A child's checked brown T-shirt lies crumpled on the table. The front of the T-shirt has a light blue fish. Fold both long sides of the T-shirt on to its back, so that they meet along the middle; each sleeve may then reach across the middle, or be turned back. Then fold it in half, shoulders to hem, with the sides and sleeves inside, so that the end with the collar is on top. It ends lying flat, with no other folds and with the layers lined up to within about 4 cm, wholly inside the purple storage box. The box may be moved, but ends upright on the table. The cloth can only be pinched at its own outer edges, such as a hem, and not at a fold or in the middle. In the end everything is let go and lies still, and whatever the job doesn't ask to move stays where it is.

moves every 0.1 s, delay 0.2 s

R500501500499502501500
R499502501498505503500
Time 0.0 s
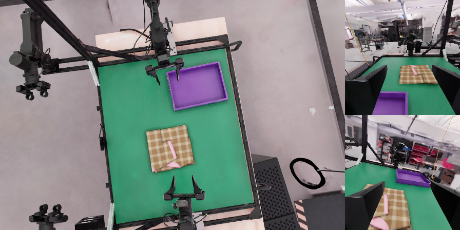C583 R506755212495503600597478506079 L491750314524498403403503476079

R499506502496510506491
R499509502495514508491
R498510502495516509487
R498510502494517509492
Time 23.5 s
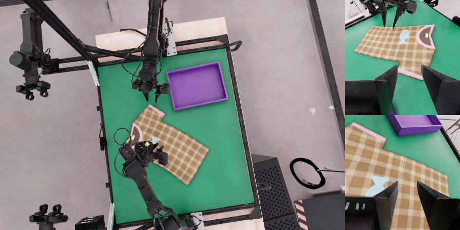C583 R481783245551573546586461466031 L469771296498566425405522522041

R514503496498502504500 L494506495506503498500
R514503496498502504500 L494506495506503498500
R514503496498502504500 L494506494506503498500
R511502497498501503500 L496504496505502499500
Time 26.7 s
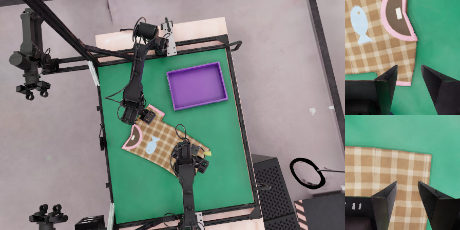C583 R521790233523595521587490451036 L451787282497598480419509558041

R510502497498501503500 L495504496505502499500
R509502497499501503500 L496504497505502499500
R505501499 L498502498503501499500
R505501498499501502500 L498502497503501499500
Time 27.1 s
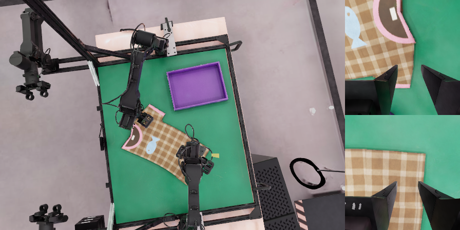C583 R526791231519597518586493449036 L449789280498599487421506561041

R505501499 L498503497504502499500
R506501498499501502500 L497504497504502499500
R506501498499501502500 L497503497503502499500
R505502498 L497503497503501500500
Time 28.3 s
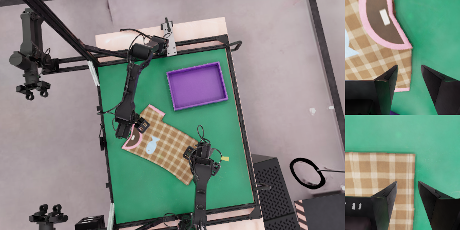C583 R532792229514598515584496446036 L446792278501600500425501566041

R504501499 L498502498
R504501499499500501500 L498502498502501499500
R504501499 L499502499503501500500
R503500499
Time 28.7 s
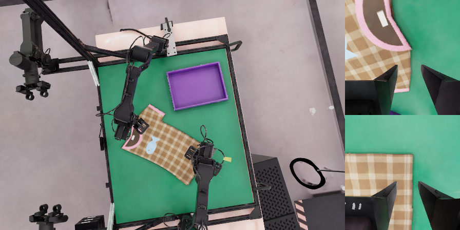C583 R534792229512598514584497446036 L445793277501600502426499567041

hold
hold
hold
hold
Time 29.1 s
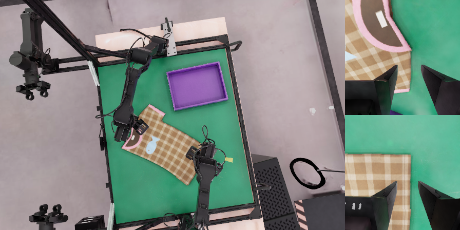C583 R534792229511598513584498445036 L445793277502600504426498567041

hold
R501504503 L501505501500499500500
R503508505 L501509502499498500500
R504508505 L501509502
R503508505 L500507502500498500500
R503507505 L500507501
R503507504 L501508502500497500500
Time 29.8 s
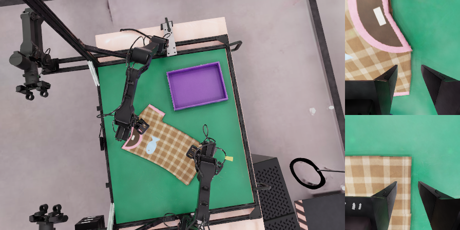C583 R535795230511598513584498445036 L445796278501600504425499566041

R503506504 L501508502
R503506503 L500507502
R502505503 L500505501500499500500
R502505503 L500505501
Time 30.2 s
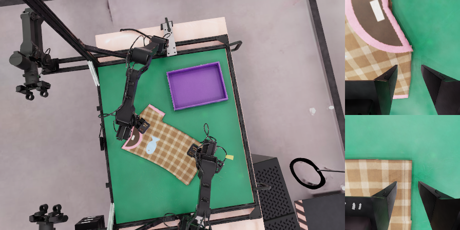C583 R537798232511598513584498446036 L445799279502600504423499564041

R502504503 L501504501
R501505501 L500505501
R500506500 L500506500
R501505500 L500505500500499500500
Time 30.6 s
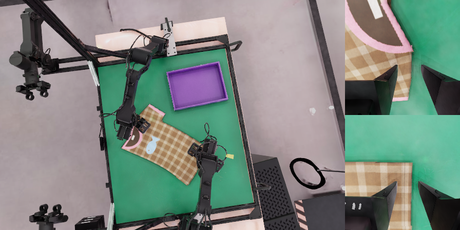C583 R537799233511598513584498446036 L446801279502600504423499564041

R501505500 L500505500
R500505501 L501505500
R499505500500499501500 L500504501
R500504500 L500504501
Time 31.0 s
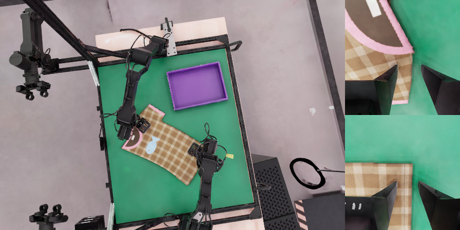C583 R537801233511598513584498446036 L446803279502600504423499563041

R500505499 L500505500
R500506500 L501506501
R500504500 L500505501
R500503499 L500504501
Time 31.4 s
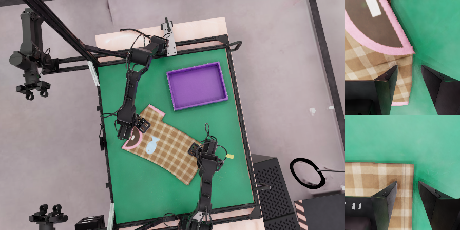C583 R537802233510598514584499446036 L446803279502600503422499563041

R500504499 L501504501
R500504499 L501505501
R500504498 L500504502
R500503498 L500504502
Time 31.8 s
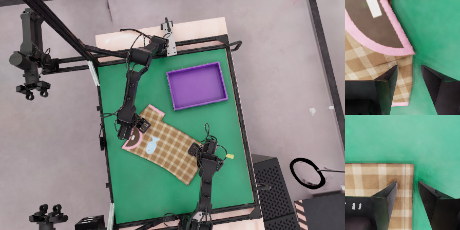C583 R537802233510598515584499446036 L446803278502600502422500563040

R499504498 L500504502
R499504498 L501504502
R500503498 L501505502
R500503498 L501504502
R500504498 L500504502
R499503499 L500504502
R500504498 L500503502
R499504498 L500504503
R499503498 L501504502
R500500498498500500492 L501500502501500500487
R500495498499500500492 L500496502501500500487
R500497498499500500467 L500497502501500500465
R500499499499500500471 L500498501500500500472
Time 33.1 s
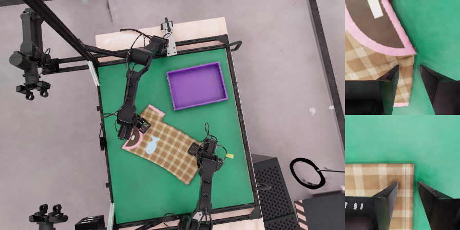C583 R537802234510598515585499447032 L446803278502600502422500563032

R501499501500500500484 L499499501500500500485
R500500500500501500489 L500499500500499500488
R500501499500501500489 L500500500500499500488
R500500500500500500489 L500500500500500500488
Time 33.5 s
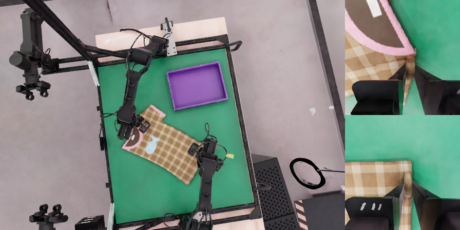C583 R537802233510599513584499446012 L446803279501600504422499563013

hold
hold
hold
hold
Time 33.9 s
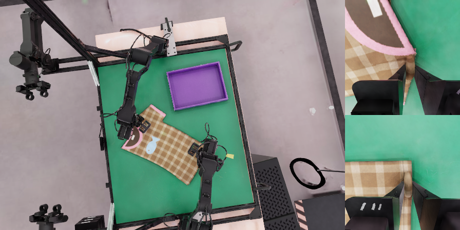C583 R537802233510599513584498446012 L446803279501600504422499563013

R501494499501501501490 L501494501
R501488499502501502490 L503489501
R502486498502501503490 L503486501500501500490
R501487497502501503490 L504486502500502499490
R501486496502501503490 L505486502
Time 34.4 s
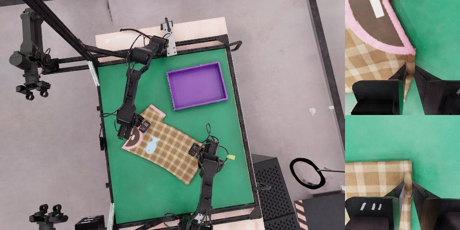C583 R538799232509599515584501445012 L446800279501600504422499563013

R502486496502501503490 L505485502499502500490
R502486496502502504490 L506486502499502499490
R502486497502502503490 L505485502499503499490
R501486497502501503490 L505485502
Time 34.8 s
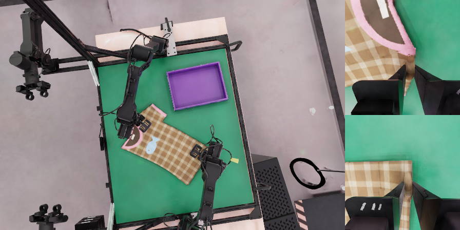C583 R538793231505598517583506444012 L448795280502600503424500565013

R502486496502501503490 L505486501499502500490
R502491497 L504491501
R502491497502502502490 L506491502499502499490
R502490495502503502490 L508491503498503498490
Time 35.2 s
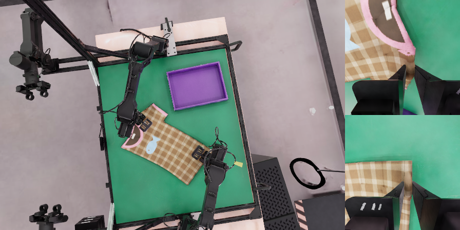C583 R539788230500598520581512442012 L450789280502600502426501567013

R503489493502503502490 L509488503498504498490
R503489494502502503490 L510488503498503498490
R503489493501503503490 L509488503498503498490
R503489494502503503490 L509488504498503498490
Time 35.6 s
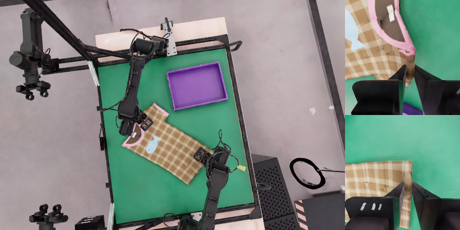C583 R540784228498597523578516440012 L453785281505600499429504570013

R503489494502503502490 L510489503498504498490
R503489494502502502490 L509490503498503498490
R502490494502502502490 L509490504498503498490
R503490494502503503490 L509489504498503498490
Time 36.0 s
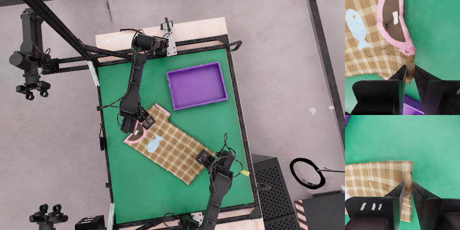C583 R541779226496597526575520437012 L457780282507600496432508573013

R504489493502504503490 L510490504498504498490
R503489493502503502490 L511490503497504498490
R503489493502503502490 L511489504498504497490
R503489493502503503490 L511489503498504497490
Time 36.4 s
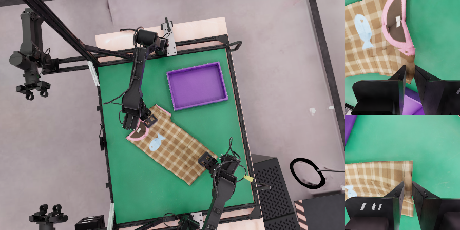C583 R543775223494596529572524435012 L461776284509599492436512576013

R503489494502503503490 L510489503498504498490
R503490494502503502490 L510490503497503498490
R504490494502503502490 L510491504497503498490
R503489494502503502490 L512490503497504498490
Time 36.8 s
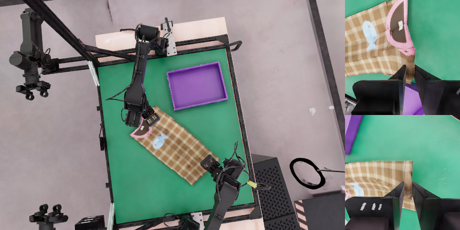C583 R544771221492594532568529433012 L465772285511599489440516579012

R503490494501503501490 L511489502498504498490
R502491494501503501490 L511489502498504498490
R502491493502503502490 L511490503498504499490
R503490493502503502490 L512490503497503499490
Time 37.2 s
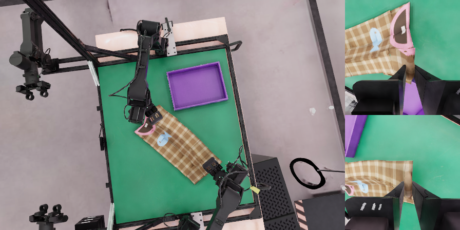C583 R545767218492594534565531430012 L469768285513598485445520581012

R503490493502503502490 L511490503497504498490
R503490494501503502490 L511491503498504498490
R502491494501503501490 L512491503498504498490
R502491494501503501490 L512492503498503499490
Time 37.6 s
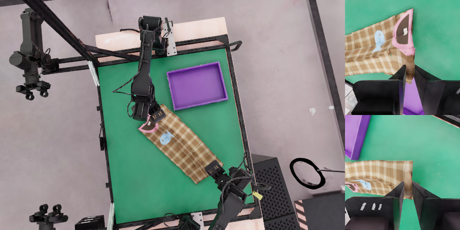C583 R546764216491592537561535429012 L473764286514597481449524583012

R503492494501504501490 L512491502498504499490
R502492494501504501490 L512491502498504499490
R502492494501503500490 L512492503498504499490
R502491494501503500490 L512491503497504499490
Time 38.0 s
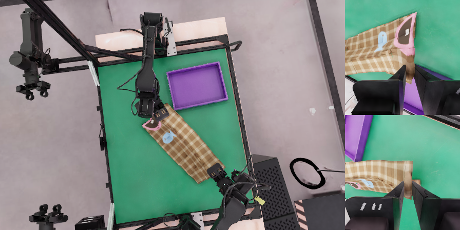C583 R547760214491592539556537426012 L478760287514596477455527585012

R503491494501503501490 L512491502497504499490
R502491494501503501490 L511491502498504499490
R502492494501503501490 L512491502498504499490
R502491494501504501490 L512491502498504499490
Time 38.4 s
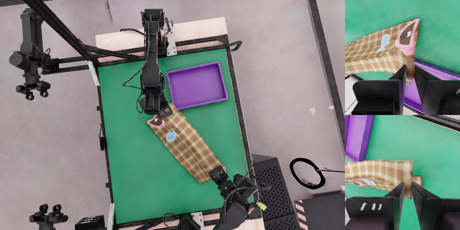C583 R548756211492591541553538424012 L483757288514595473459531586012

R502491495501504501490 L512491503498504499490
R502491495501503501490 L512491503497504499490
R502492494501503501490 L512490502497504499490
R502492494501503501490 L511492502498504499490
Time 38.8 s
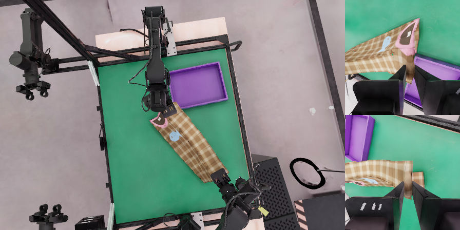C583 R549753209493590542549540423012 L488754289513594469464534587012

R502492494501503500490 L512491502498504499490
R502491494501503500490 L512491502497503499490
R501495496 L507494501
R501495497501502501490 L507495501499502499490
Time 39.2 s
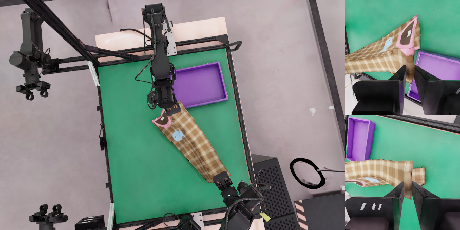C583 R549750207494590544546541421012 L492751289512593466468536588012

R501494496501503501490 L510493501498503499490
R502492495501504500490 L513491502498504499490
R502492494501504500490 L512491502498505499490
R502491494501503500490 L512491501497505499490
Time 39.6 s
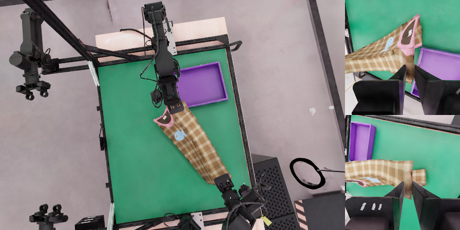C583 R550748206495589545543543420012 L496748290512592463472539588012

R502492494501503501490 L512492502497504499490
R502492495501503501490 L512492502498504499490
R502492495501503501490 L512490502497504499490
R501492495502503500490 L513492501497504498490
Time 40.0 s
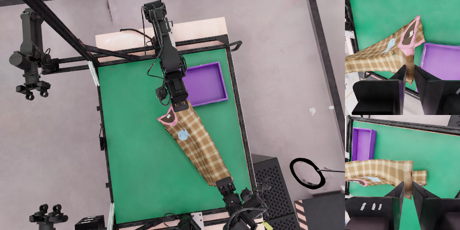C583 R551744204497588547539544419012 L501745290510591459478542588012

R501493496502503499490 L513493501498504498490
R501494496502503499490 L513492500498504498490
R501494496502504500490 L513493500498504499490
R501494495501504500490 L513493500498504499490
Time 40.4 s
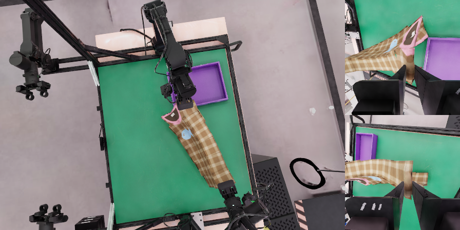C583 R551741202499587548536546419012 L506742291510589456483545587012

R501493496501503499490 L513493501498504499490
R502494496502503499490 L513493501497505499490
R501494496502503499490 L513493500497504499490
R501494496501504500490 L513493500498504498490
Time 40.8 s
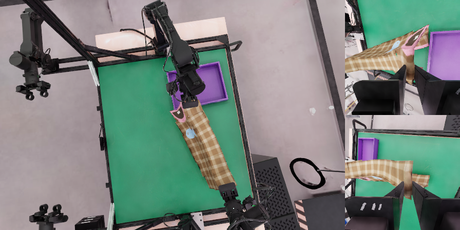C583 R552739200503586551532547418012 L512739291508587452489549587012

R501493496501503499490 L513493500498504498490
R501494495502503499490 L513494500498504499490
R501494496502503499490 L514494500498505498490
R501495497502504499490 L513494500498504498490
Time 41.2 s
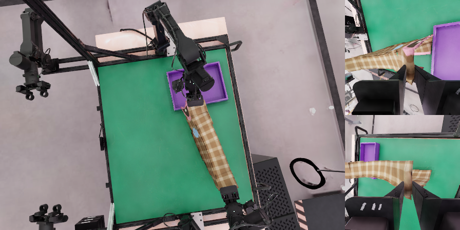C583 R553736199506585552529549417012 L517737291506586449494552585012

R502494496502504499490 L513494501498504499490
R501495496501503499490 L514493500498504499490
R501494496501503499490 L513493500498504499490
R501493496502503499490 L513494500497504498490
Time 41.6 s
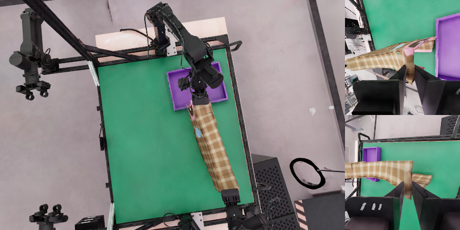C583 R553734197510584554525550417012 L523734291505584446500554584012

R502494496502503499490 L513494500497504498490
R501495497501503499490 L513494500498504498490
R500495497501503499490 L511494501498504499490
R500496497 L509495501498504499490
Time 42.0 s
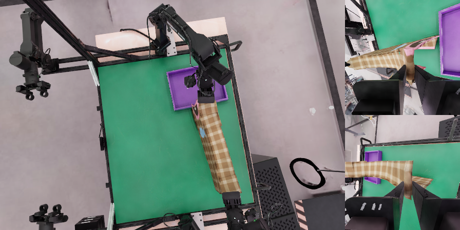C583 R554732196513583555523552417012 L528732291504582443505557582012

R500496497501502500490 L509495500499503499490
R501496497501502500490 L508496500499502499490
R501497497501502500490 L507496500499502499490
R500497498501502499490 L506497500499502499490
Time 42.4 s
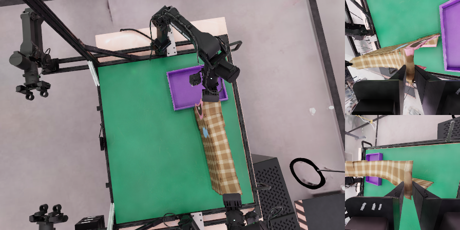C583 R554730195515582556521552417012 L531731291502581441509559581012

R500497498 L506496500499502499490
R500497498 L505498500
R501498498501501500490 L505497500499502499490
L503499500
